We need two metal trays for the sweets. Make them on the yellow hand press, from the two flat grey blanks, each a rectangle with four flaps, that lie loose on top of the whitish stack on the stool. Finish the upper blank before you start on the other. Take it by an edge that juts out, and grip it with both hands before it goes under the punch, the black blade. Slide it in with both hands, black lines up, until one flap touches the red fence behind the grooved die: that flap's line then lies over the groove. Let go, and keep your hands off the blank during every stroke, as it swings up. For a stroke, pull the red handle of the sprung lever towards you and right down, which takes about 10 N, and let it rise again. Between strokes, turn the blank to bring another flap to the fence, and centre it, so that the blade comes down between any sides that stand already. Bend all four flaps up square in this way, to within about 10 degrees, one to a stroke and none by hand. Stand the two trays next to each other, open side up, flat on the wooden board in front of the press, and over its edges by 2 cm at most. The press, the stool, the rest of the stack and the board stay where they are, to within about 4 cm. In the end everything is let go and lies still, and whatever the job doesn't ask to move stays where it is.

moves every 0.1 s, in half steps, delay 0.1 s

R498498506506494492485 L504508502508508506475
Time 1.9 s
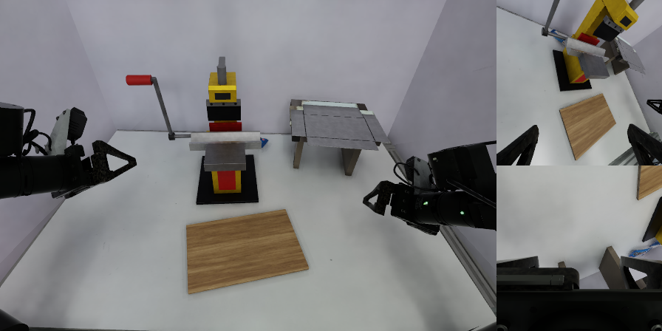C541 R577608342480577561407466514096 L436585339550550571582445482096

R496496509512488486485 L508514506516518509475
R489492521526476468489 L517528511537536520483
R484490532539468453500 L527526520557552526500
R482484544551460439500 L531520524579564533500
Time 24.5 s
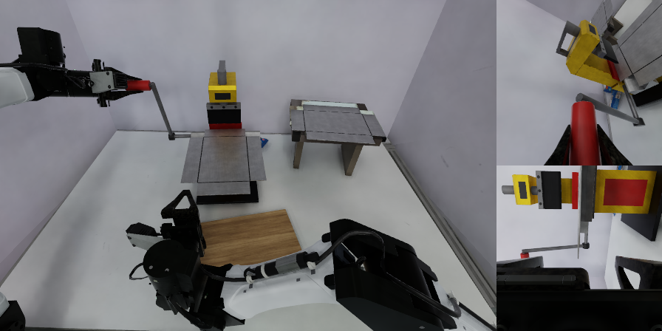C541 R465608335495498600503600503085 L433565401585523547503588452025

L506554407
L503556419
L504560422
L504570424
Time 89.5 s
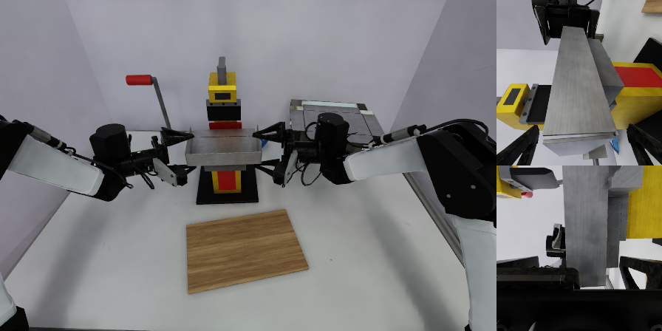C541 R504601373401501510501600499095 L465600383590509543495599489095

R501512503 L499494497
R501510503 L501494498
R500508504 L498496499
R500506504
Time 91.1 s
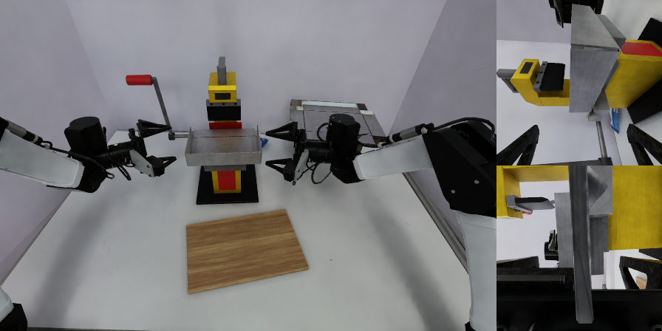C541 R514604379402503519503600496095 L448595388589507546497599489095

R574456488510548502500 L435394501475502503500
R572450498516564502500 L436392502466500503500
R577462508517578501500 L434410512450496501500
R582472517514586502500 L431430519438494498500
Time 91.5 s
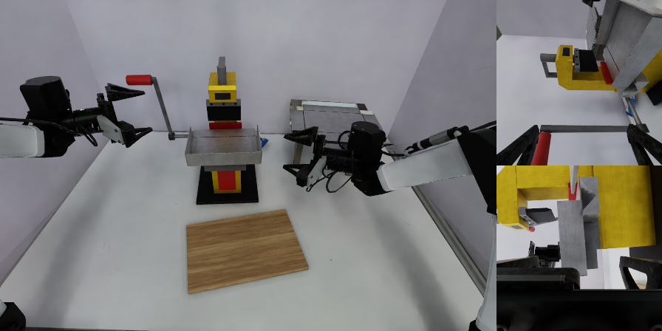C541 R525603376408506540504600495095 L436572391587508548497599489095

R587476521512592503500 L434462533429492494500
R587474519514594504500 L439490544424492490500
R591470516513594505500 L467538553427494489500
R597466516514596508500 L494578556431496489500
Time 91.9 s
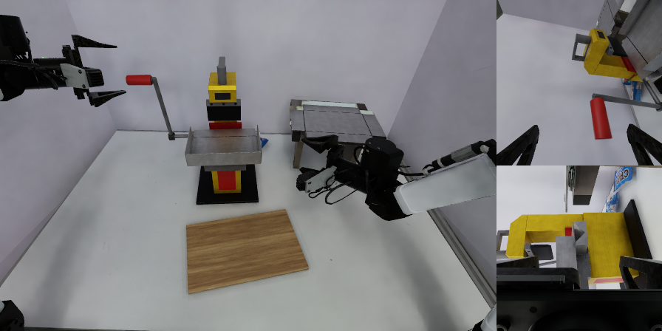C541 R536606376432508573508600496095 L425551398585515551499597475095

R602466514515598511500 L528596546446498490500
R606466511516598513500 L550584540459498494500
R604466506515596515500 L555564534473498497500
R603466502515592515500 L552550530481500499500
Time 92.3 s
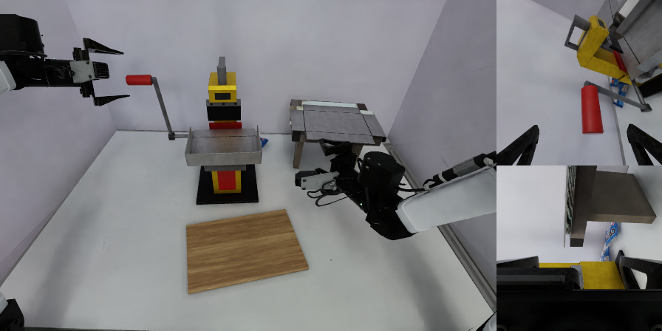C541 R547607378469506595509600496095 L426559404585521549503589455095

R589468500515578515500 L531542526487498499500
R572476498514564514500 L512538524489496500500
R548482498510542513500 L504538521491496501500
R526490500508524512500 L505538519490498502500
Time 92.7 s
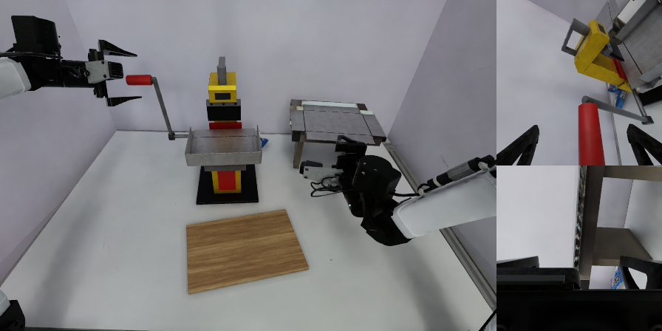C541 R557604379501501600507600499095 L431560405585522547503588453095

R508492501506512511500 L506540518490498502500
R497492501507506509500 L506540518490498502500
R495494502505502509500 L505540513491500501500
R490494502505500509500 L506528507493500501500
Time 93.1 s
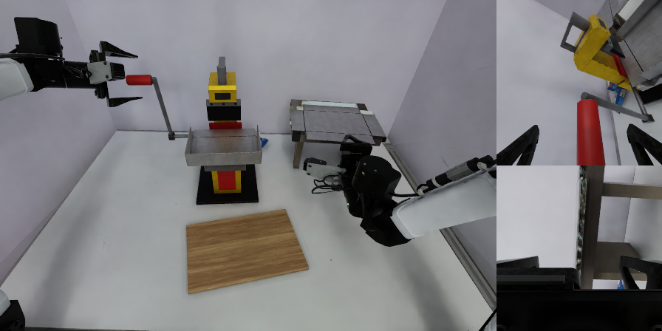C541 R561603379511500599506600500095 L431562407585523548504588452095

R490494502503500508500 L504514500
R492492503504500506500 L504504495
R494490504 L502500494
R497490503 L500498496
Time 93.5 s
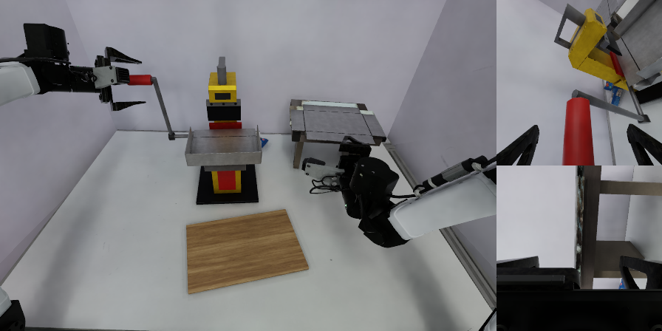C541 R560603379512499599503600500095 L431565408584525548503586449095

R499494502 L500498496
L500498496
L500498496
L502498496
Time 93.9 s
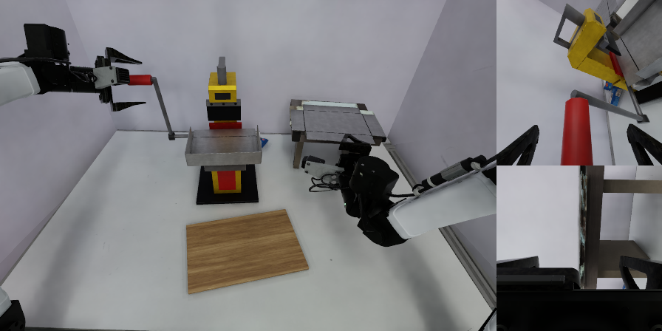C541 R560602379512498599502600502095 L431565408584525547503586449095

L501498498
L501498498
L501498498
hold
L501498498500500500460
L501498498500500500460
L501496498500500500460
L501496498500500500460
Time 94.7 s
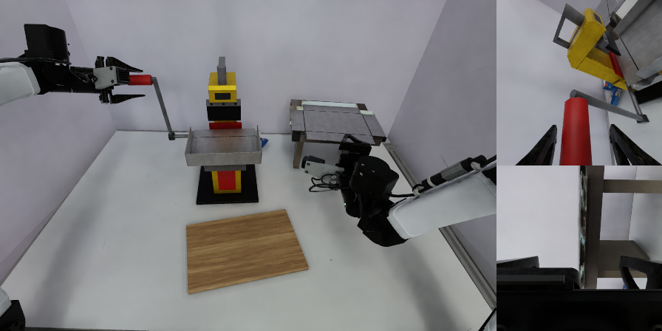C541 R560602379512498599502600502095 L431565408584525547503586449057

L499496497500500500460
L501498498500500500466
L501504498498500499476
L501504498498500499476
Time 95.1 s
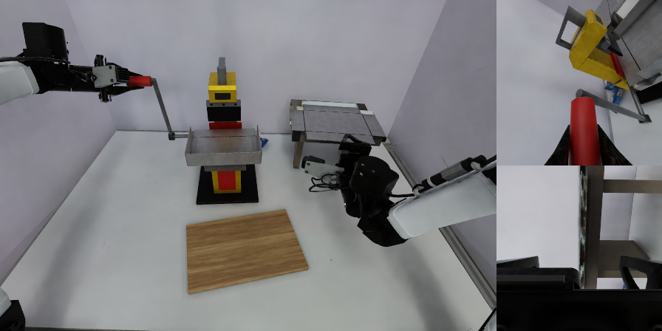C541 R560602379512498599502600502095 L431564408584524548503587450025

L501504498496500498476
L500510478
L502514458
L505526424
L506536407
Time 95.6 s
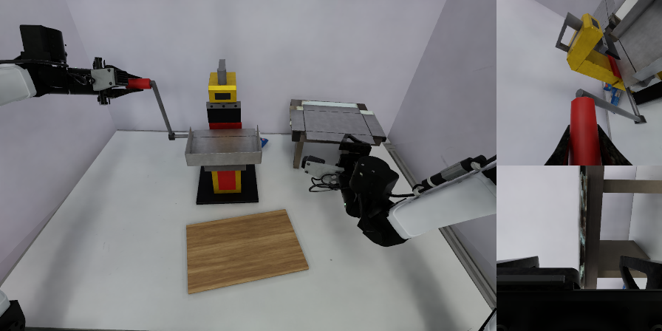C541 R560602379512498599502600502095 L432565404584525548503586450025

L507544405
L506544414
L505546424
L504546428506500500490
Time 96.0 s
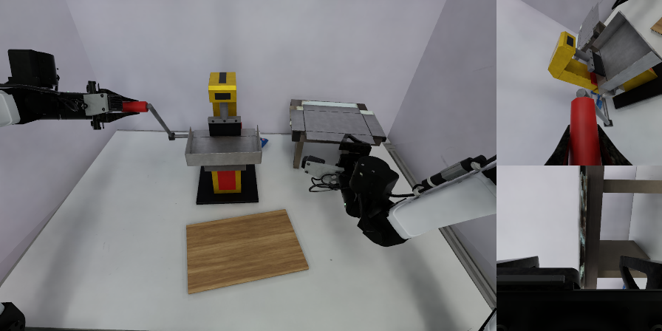C541 R560602379512498599502600502095 L433574388584526547503584446025

L504556428511502500490
L506582407
L508604402495506496490
L507618404493508495490
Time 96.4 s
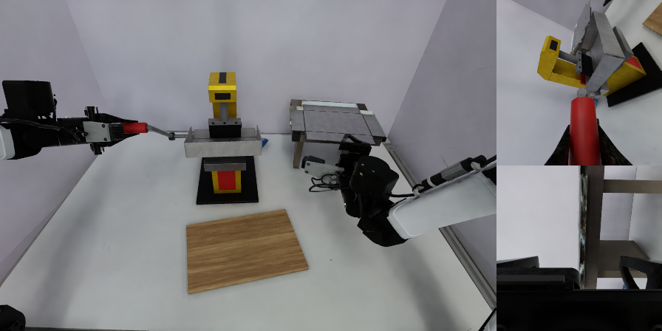C541 R560602379512498599502600502095 L433581380582524551503588453025

L507628416493508495490
L507636425493510495490
L506640438492512494490
L505654446486514492490
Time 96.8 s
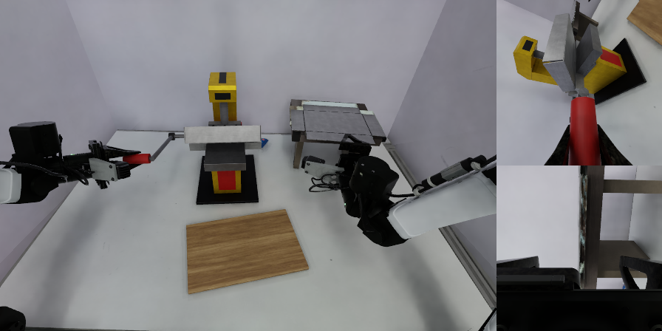C541 R560602379512498599502600502095 L433596371580524555503590456025

L506660455478516491490
L505654463475514492490
L504614469477512493490
L503616467465504496490
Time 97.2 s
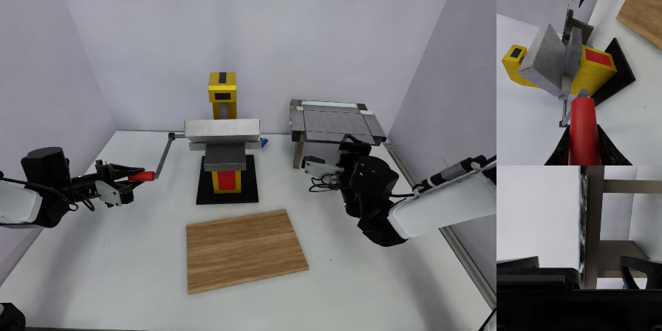C541 R560602379512498599502600502095 L434608368584516552502595468025

L500610468456500497490
L499614467449496498490
L498616469442496498490
L498616469441496497490
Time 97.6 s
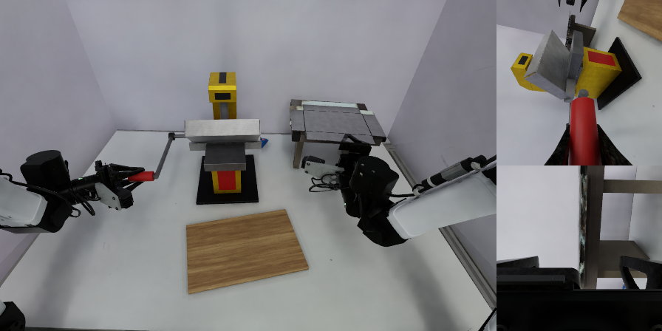C541 R560602379512498599502600502095 L434607368585511551502597476025

L499620467439496496490
L499620467439496496490
L499620467440496499490
L498620469438496498490
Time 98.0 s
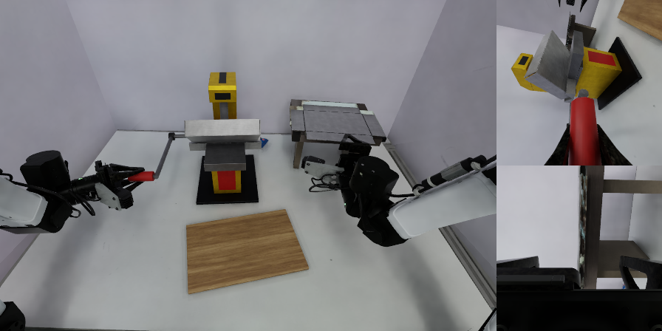C541 R560602379512498599502600502095 L434607368585511551502597476025

L498620469438496498490
L498620469438496498490
L498620469438496498490
L498620469438496498490
L498620469438496498490
L500500500500500500490
hold
L500504500
L500508500
L500508500
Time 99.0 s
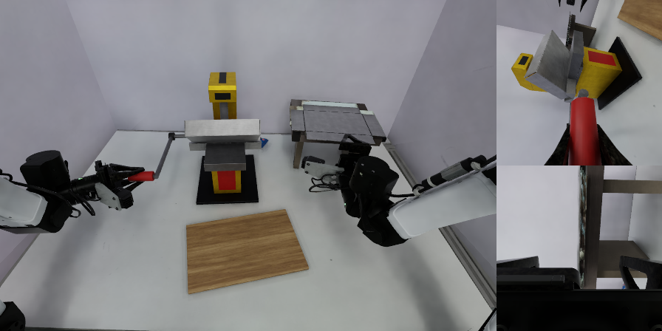C541 R560602379512498599502600501095 L434607368585511551502597476025

L498502488464498498490
L498496478432496498490
L498450490436496497490
L500412500451500497490
L500408515465504496490
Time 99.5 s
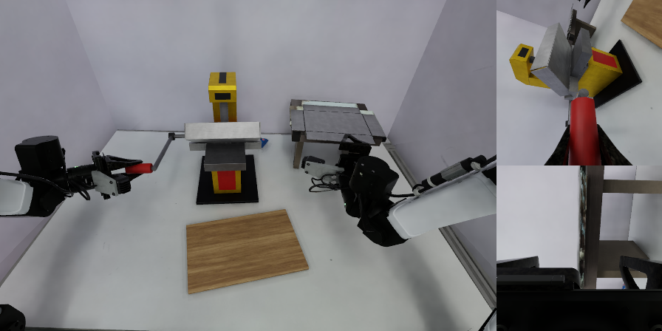C541 R560602379512498599502600501095 L434600370583519552503592462025

L500408526469506496490
L497398549478508495490
L497386570487508495490
L496394587493508495490
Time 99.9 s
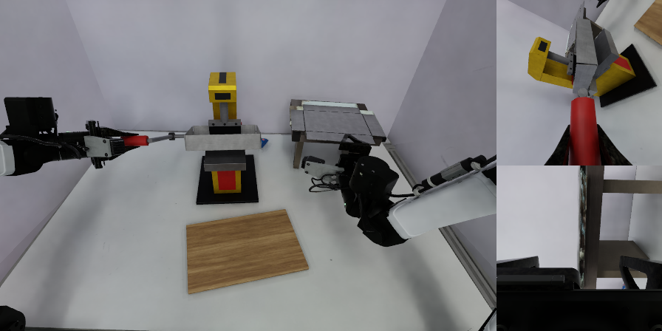C541 R560602379512498599502600501095 L433584377582525551503587452025

L495410595493508495490
L495430600493508495490
L495444602493508495490
L496462589493508495490
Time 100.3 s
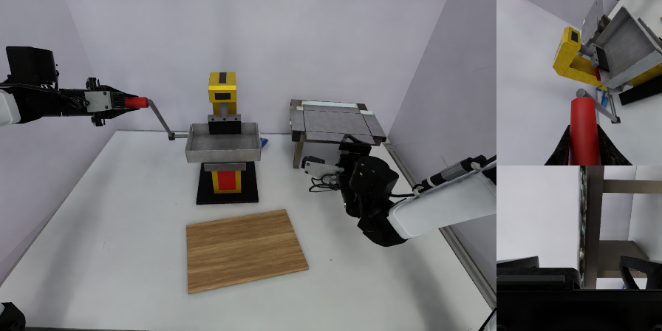C541 R560602379512498599502600501095 L432569394582525551503587451025

L496478576493508495490
L498492551493508495490
L500498532493508495490
L501504513493508495490
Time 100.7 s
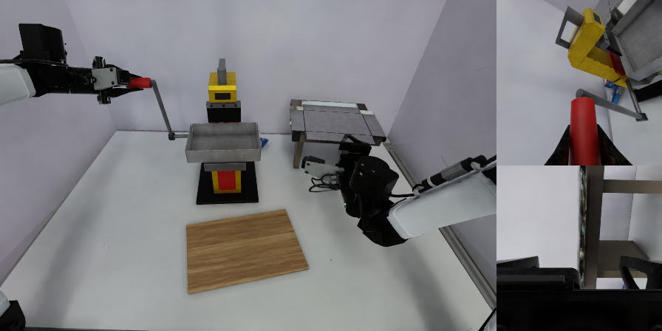C541 R560602379512498599502600501095 L431564407582525551503587451025

L500506504495508496490
L501506503495508496490
L501506503498508495490
L501506503498508495490
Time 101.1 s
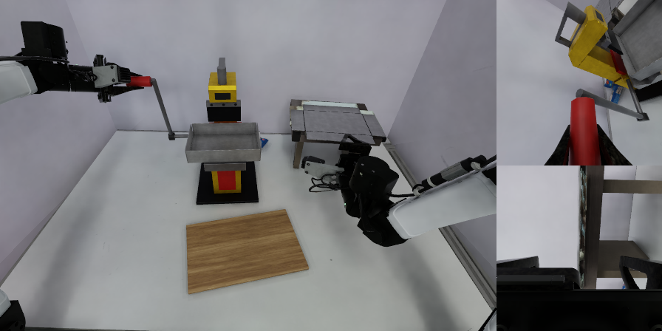C541 R560602379512498599502600501095 L431564407582526550503586450025

L501506503498508495490
L501506503500508496490
L502506501497506497490
L501506498497504497490
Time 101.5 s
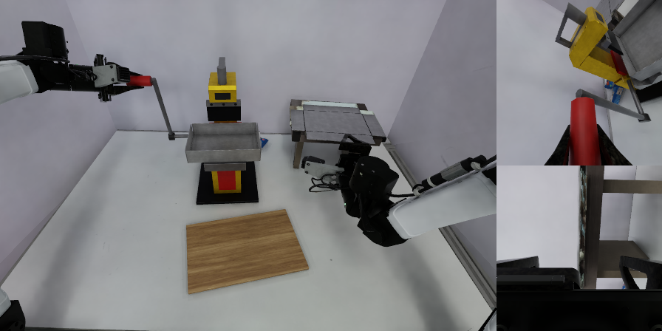C541 R560602379512498599502600501095 L431564408583525549503586450025

L501506498
L500506500
L500506500
L500506500
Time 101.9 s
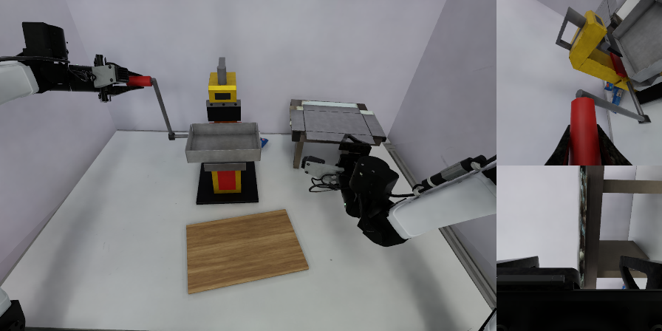C541 R560602379512498599502600501095 L431564408585524547503586450025

L500504500498500499540
L500502500498500499540
L500502500497500501540
L497492503503496503515
L482480506507496503511
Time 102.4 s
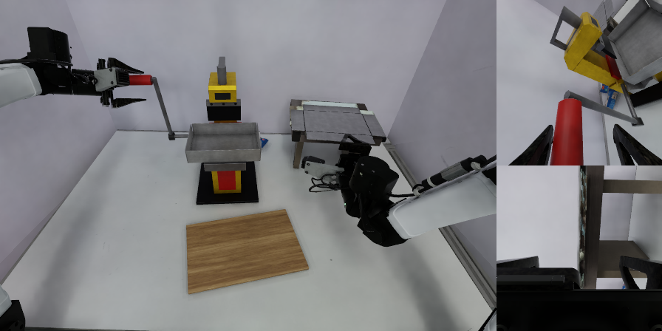C541 R560602379512498599502600501095 L432568407586526544504583445067

L470472509512496503505
L444466509514496504500
L417456511516494504500
L420446484519494506500
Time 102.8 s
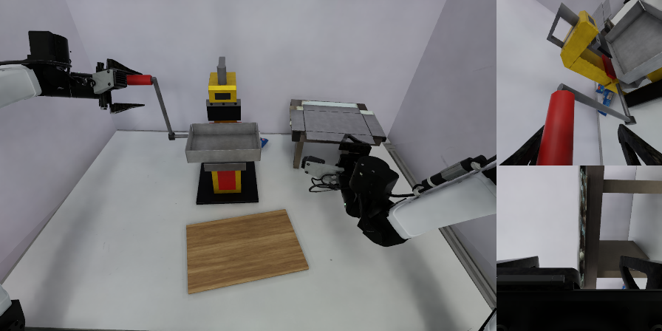C541 R560602379512498599502600501095 L429570407586526543505581442075

L437444454518496508500
L491454416508498506500
L537452385502500505500
L584456381488500504500
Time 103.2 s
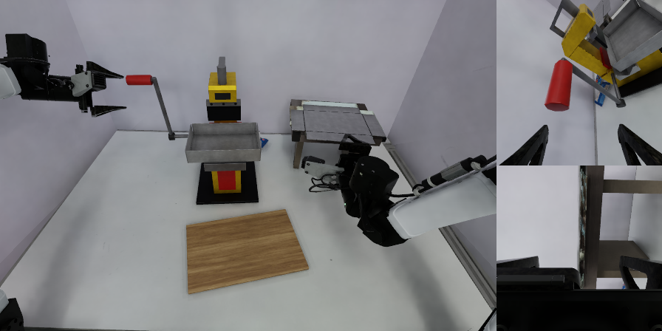C541 R560602379512498599502600501095 L419571405585527545507580440075

L613462395475500503500
L639490421455496505500
L643528442433490509500
L636552463420480515500
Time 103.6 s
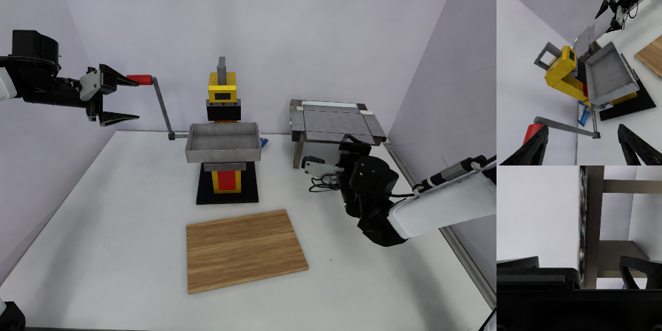C541 R560602379512498599502600501095 L439569385589532533503567426075

L629558476415476521500
L628560495423472529500
L626562505431470532500
L613564504442470535500
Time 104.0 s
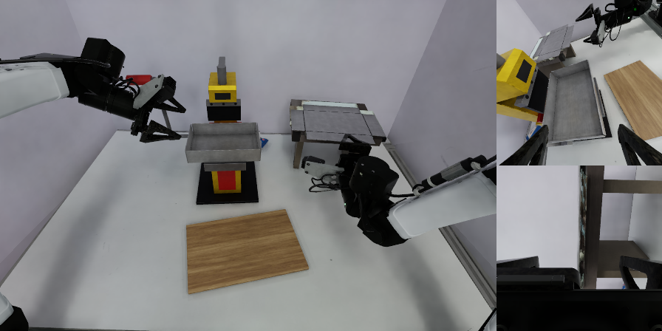C541 R560602379512498599502600501095 L464581377586549514499530404075

L602560503452472532500
L570552508469476528500
L547544513482480523500
L521538517492484518500
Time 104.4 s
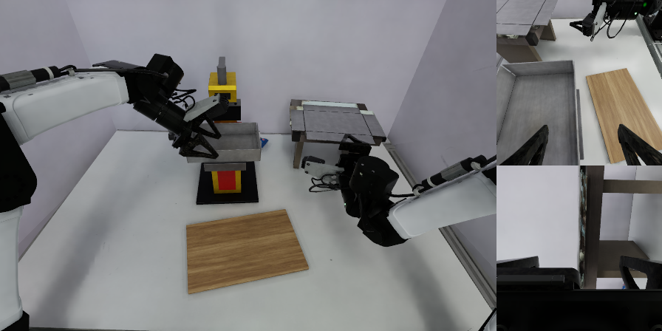C541 R560602379512498599502600501095 L481594374578562502501501400075

L512528522500488515500
L512514524507492509500
L510502524512496507500
L507488525517496505500
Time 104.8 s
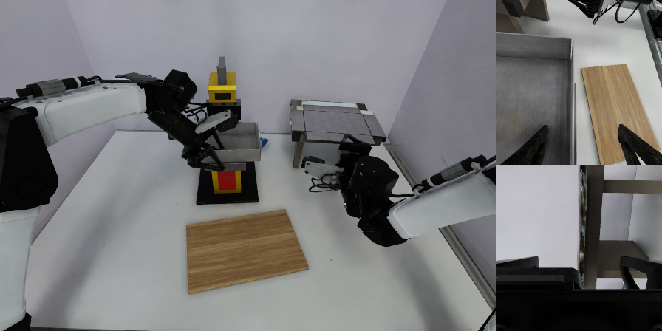C541 R560602379512498599502600501095 L484605372573568496506488401075

L505482526517496505500
L505482526517496505500
L505482526520496504500
L503482525520496504500
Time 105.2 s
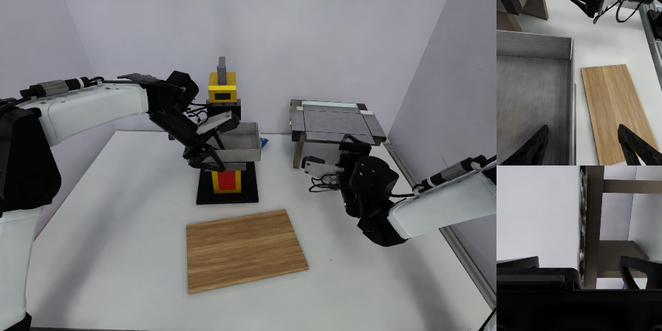C541 R560602379512498599502600501095 L484606372573568495506487401075

L503482525520496504500
L501482524520496504500
L501482524518496503500
L501482518513498501500
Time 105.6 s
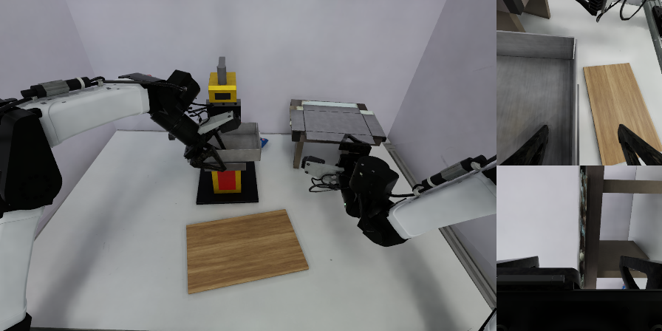C541 R560602379512498599502600501095 L484606373572570497506489401075

L500480511510500498500
L500482504
L501488498
L500490496
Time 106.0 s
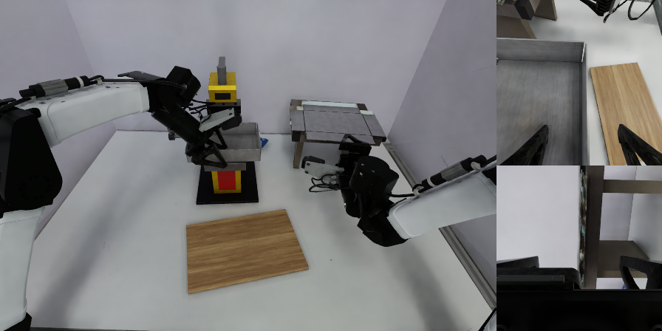C541 R560602379512498599502600501095 L485605376571571502508495400075

L498492495
L498492495
L500492496
L500492496
L500492496
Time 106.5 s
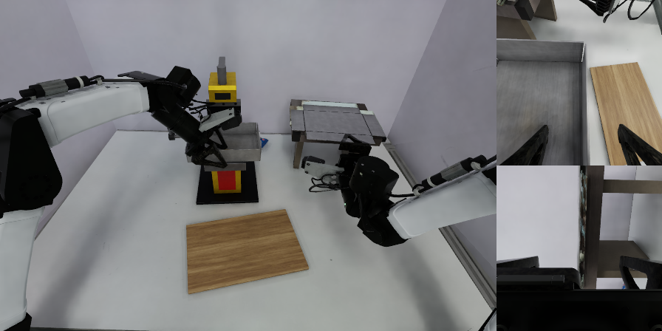C541 R560602379512498599502600501095 L485605376571571502508496400075

L500492496
L500492496
L498494495
L497494497
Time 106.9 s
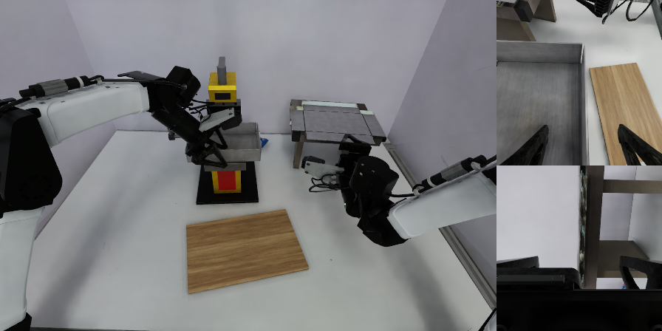C541 R560602379512498599502600501095 L485604376571570502507496400075

L497496497
hold
L498506499
L497508501
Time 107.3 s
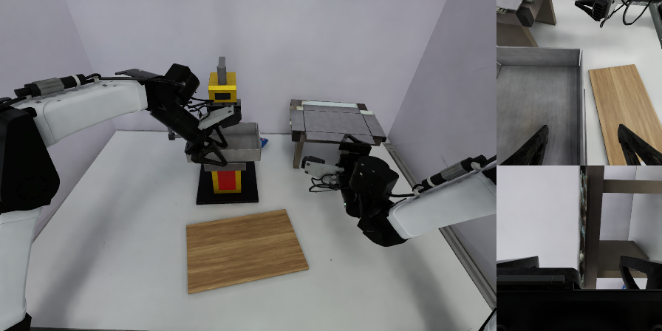C541 R560602379512498599502600501095 L485603375572569502507496400075

L497508501
L497508501497498501460
L500506500499498502460
L500506500499498502460
L500506500499498502464
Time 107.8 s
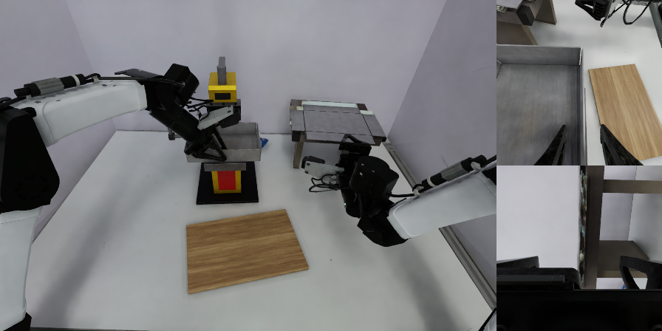C541 R560602379512498599502600501095 L485603376572570502507496400034

L500506500499500502470
L500506500499498502488
L499510497
L499510497
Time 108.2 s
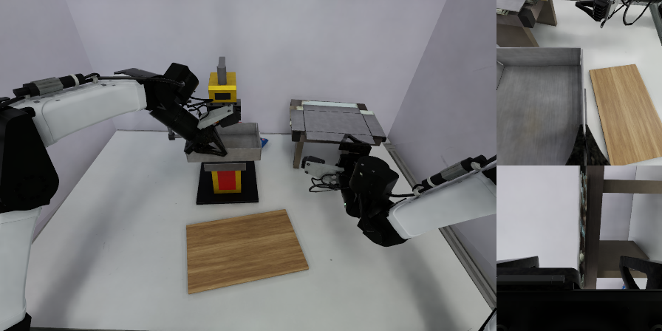C541 R560602379512498599502600501095 L485602376572569503506497400002

L499510497
L500502496
L500496496
L501482483
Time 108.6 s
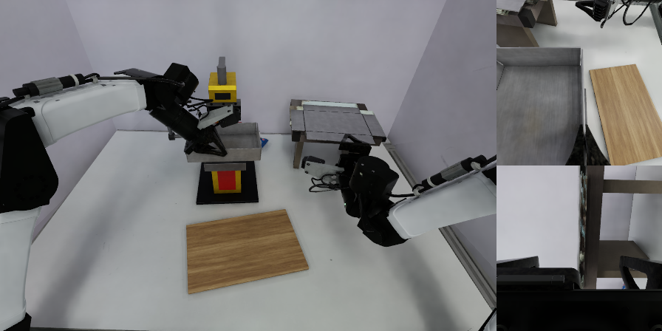C541 R560602379512498599502600501095 L485602376572569503507497400002

L501468470
L503456445
L504444422
L504438406502494501499
L508432402504488500499
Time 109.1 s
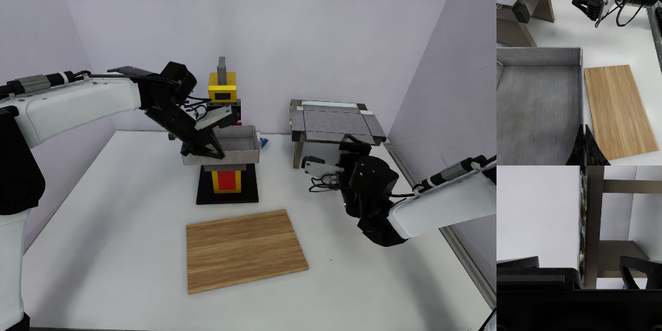C541 R560602379512498599502600501095 L483600369570571502510492401002

L506434412510468498499
L505434431516450494499
L505440450522432494499
L507442466525418493499
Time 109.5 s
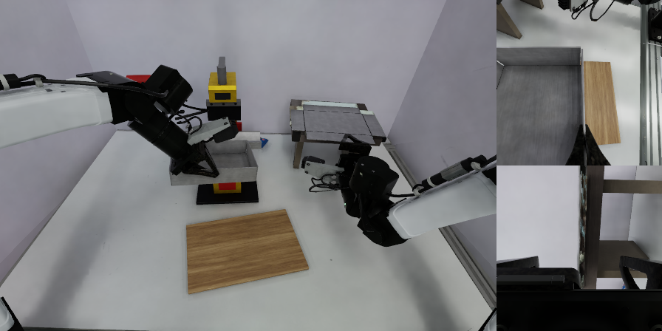C541 R560602379512498599502600501095 L481597349565576506523488404002

L515448485525410491499
L519454497526404489499
L518464508526400489499
L519470512528398490499
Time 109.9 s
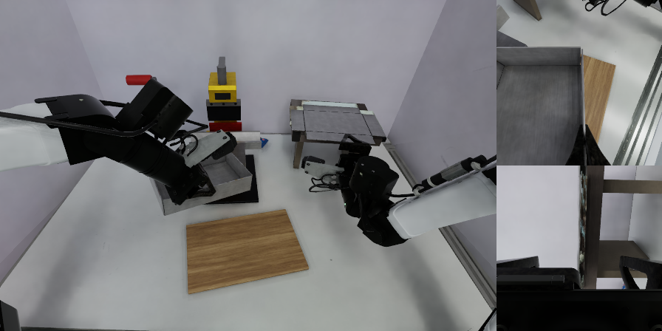C541 R560602379512498599502600501095 L480597336555579529555493417002

L518484520528394490499
L517494527528392490499
L517520537527392492499
L519540543524392495499
